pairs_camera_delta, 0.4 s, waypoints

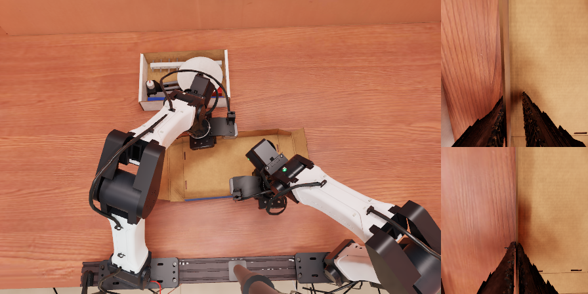R 103 124 848, -22 30 93, -8 -95 29, 2. L -31 -20 921, 26 31 91, 7 94 -34, 22. Camera 885, -1 -33 -95

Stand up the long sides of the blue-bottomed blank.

R: position x=-2 y=-2 z=+5 rotation rx=-0.9 ry=-0.2 rz=+1.4 grip=-2 | L: position x=+1 y=-5 z=+0 rotation rx=+0.3 ry=+0.2 rz=+0.1 grip=-22
